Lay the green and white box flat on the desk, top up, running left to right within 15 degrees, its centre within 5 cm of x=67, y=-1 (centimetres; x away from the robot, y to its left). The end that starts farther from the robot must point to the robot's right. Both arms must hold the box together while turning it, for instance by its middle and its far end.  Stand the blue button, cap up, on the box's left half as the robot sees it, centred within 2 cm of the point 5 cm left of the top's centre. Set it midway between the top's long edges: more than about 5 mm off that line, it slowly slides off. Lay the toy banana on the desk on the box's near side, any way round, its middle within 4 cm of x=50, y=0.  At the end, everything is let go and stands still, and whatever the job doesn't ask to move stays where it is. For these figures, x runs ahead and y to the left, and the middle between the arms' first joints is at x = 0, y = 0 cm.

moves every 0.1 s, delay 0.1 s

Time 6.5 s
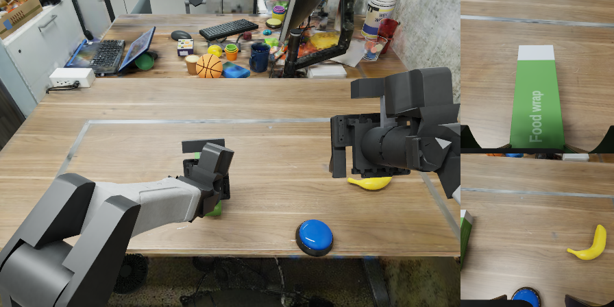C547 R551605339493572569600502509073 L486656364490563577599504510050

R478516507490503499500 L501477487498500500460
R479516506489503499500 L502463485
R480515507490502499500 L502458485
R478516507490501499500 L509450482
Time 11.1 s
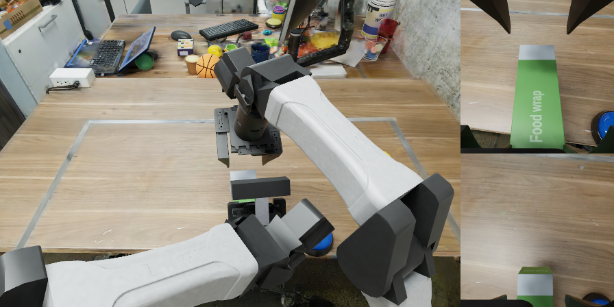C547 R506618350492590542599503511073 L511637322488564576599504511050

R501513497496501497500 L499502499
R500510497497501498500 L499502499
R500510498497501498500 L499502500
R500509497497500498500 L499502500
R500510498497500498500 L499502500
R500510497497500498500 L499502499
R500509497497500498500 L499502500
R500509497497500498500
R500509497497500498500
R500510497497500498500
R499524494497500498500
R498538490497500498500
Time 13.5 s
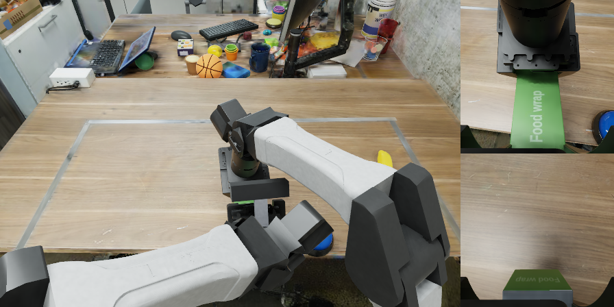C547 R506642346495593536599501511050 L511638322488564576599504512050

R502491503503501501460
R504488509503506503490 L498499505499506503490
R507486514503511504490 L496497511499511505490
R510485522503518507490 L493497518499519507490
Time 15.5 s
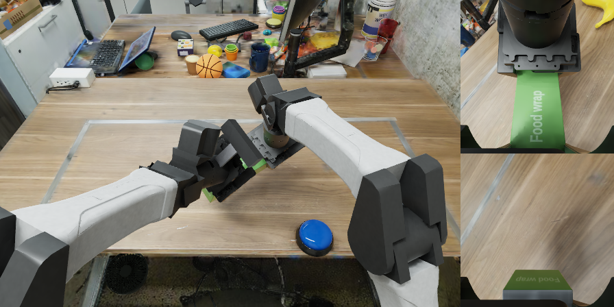C547 R517636376513584552551540423050 L498634360551557565551541424050

R513497514508529503490 L496508536506529506490
R512497513508529502490 L496508535506529505490
R510496512508529501490 L495508534507529504490
R508497508507526500490 L495508529505526503490
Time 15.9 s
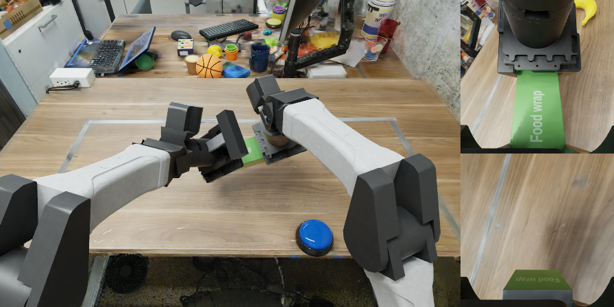C547 R519635383524580555526549417050 L497634372565554554526550418050

R507499504505524500490 L496509523504523502490
R508500498502516499525 L499511512501516501490
R508500496500510498525 L500511504499510501490
R508501494499506498524 L501511499498506501490
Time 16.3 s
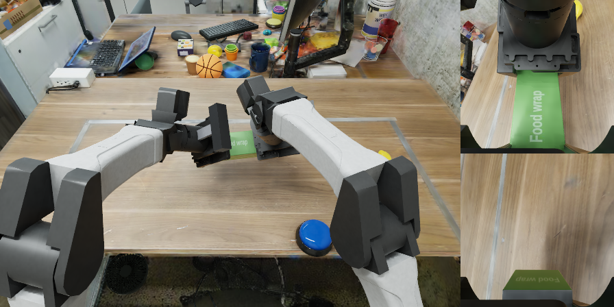C547 R520635385532578554511554416070 L494634378571553546511556418050

R507500497499504498500 L504507499498504499490
R504499498 L506501500499504497490
R503499499 L507499501499504496490
R502500499 L507499501499504496490
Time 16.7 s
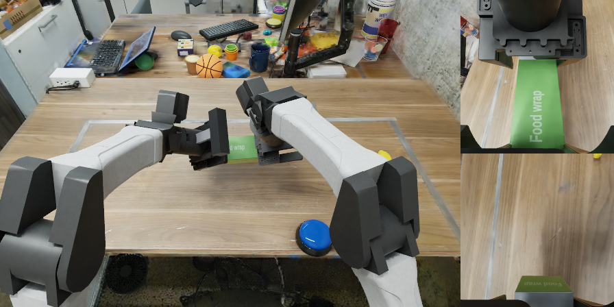C547 R521634384534577553510553416075 L493637378570556545510555417050

R512491494 L507498501499504496490
R522482489 L507498501499504496490
R522481489 L507498501499503496490
R527468488 L507499506499503496490
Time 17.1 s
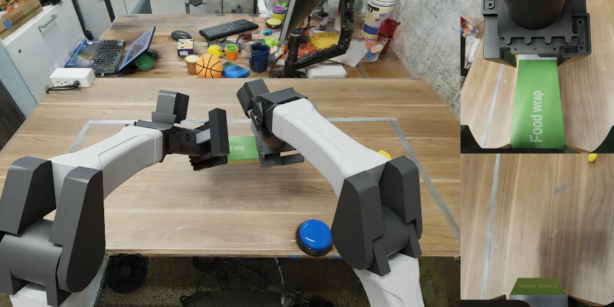C547 R523635381536578550510551414075 L493637377570556544509555417050

R530458489503500501500 L508499511499503496490
R529460486 L508499513499503496490
R528464480501495499500 L507501520499503495490
R528471473498491496500 L506502525499503495490
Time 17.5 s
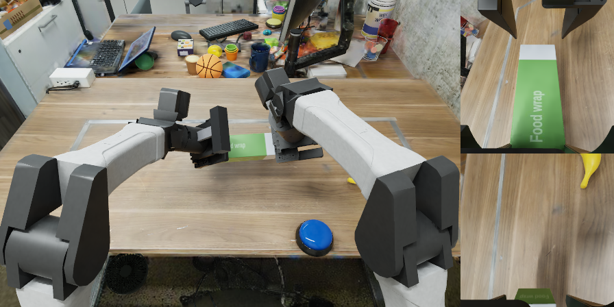C547 R532625379537577552509553416075 L494637381570556544509555417050

R519482477497491496500 L506502522499504495490
R519481478497490495500 L506502522498504495490
R520480477498489494500 L508503522497505495490
R519483477497490495500 L510501520498505495490
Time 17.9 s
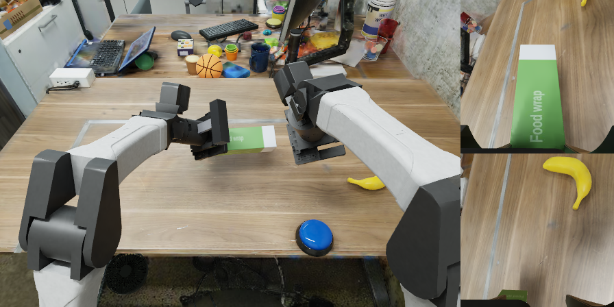C547 R539621370537577552519548414075 L493638390569556546510555417050

R523478476498489494500 L510505519498505495490
R525475475498488494500 L509509517497505495490
R523480474497489494500 L509509516497505494490
R522480475497489494500 L508514514498505494490
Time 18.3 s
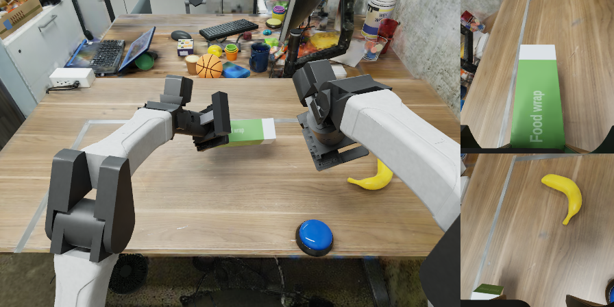C547 R547616363538576552530544415075 L494640398569555547510556418050

R518483478497489494500 L507516510498505494490
R516487478497490495500 L509515509498505494490
R515489481498491496500 L509513509499506494490
R513490484498492497500 L510509507500506494490
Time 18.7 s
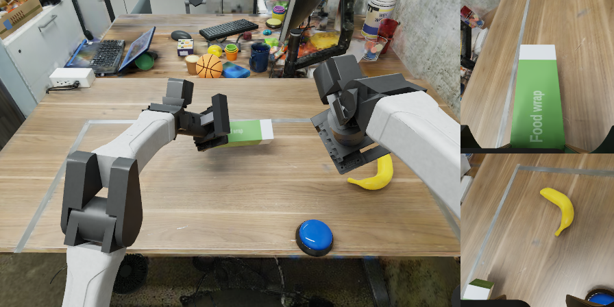C547 R552612356538576553539539417075 L493646402569556546511555417050

R509491489499494498500 L510504504500506494490
R504494494500496499500 L509503504500505494490
R501496495500497500500 L509502505500505494490
R501497496 L509504505500505494490
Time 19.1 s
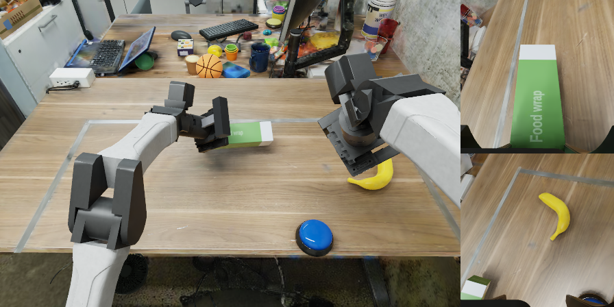C547 R554611355538575554543537418075 L493648403569555546510556418050

R501497496 L509506504500505494490
R500497497 L508508503500505494490
R500497497 L509507503500505494490
R501496497 L509503503501505494490
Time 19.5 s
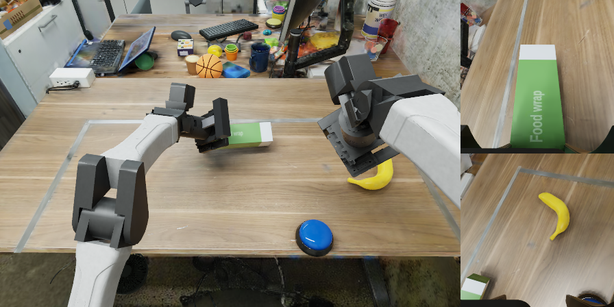C547 R554611354538575554543537418075 L493650404569556546510555417050

R501496497 L509499504501505494490
R501496497 L509495504502505493490
R501496497 L509494503502505493490
R501496497 L509496502501505494490
